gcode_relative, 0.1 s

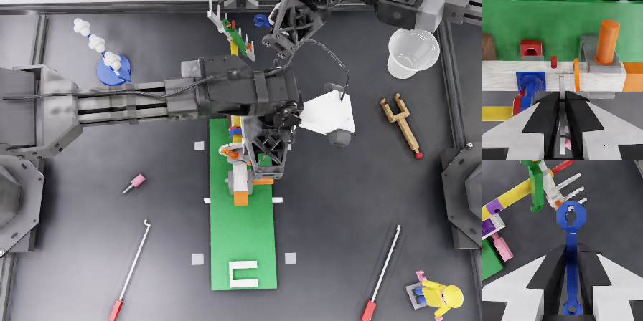R 268 -65 177, 26 42 -87, 88 -47 4, 7. L 71 -18 129, -1 14 -99, -100 -6 0, 4. Camera -156 -7 800, 29 1 -96, -1 -100 -1

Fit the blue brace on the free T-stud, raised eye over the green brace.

T1 G91 G1 X0.0 Y0.0 Z0.0 A0.0 B0.0 C0.0 S0.0
T2 G91 G1 X0.1 Y1.3 Z1.0 A-2.9 B0.1 C0.0 S0.0
